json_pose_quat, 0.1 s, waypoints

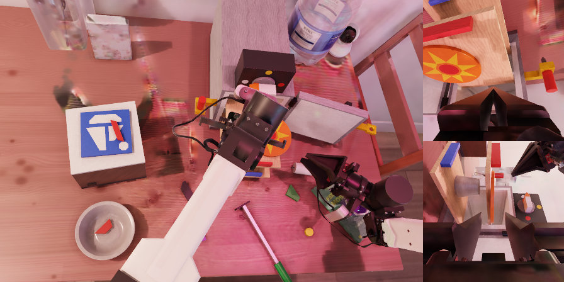R 398 -146 145, 56 83 -1, -1 1 100, 31. L 455 20 199, 58 -20 -79, 33 94 0, 0. Camera 147 201 847, 38 -16 -91, -6 -99 15
{"right": {"position": [0.398, -0.146, 0.145], "rotation": [0.213, 0.203, 0.679, 0.672], "gripper": 0.031}, "left": {"position": [0.455, 0.020, 0.199], "rotation": [0.319, 0.161, 0.933, -0.054], "gripper": 0.000}}

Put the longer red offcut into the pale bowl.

{"right": {"position": [0.402, -0.140, 0.143], "rotation": [0.209, 0.208, 0.678, 0.673], "gripper": 0.030}, "left": {"position": [0.456, 0.030, 0.199], "rotation": [0.319, 0.161, 0.932, -0.056], "gripper": 0.027}}
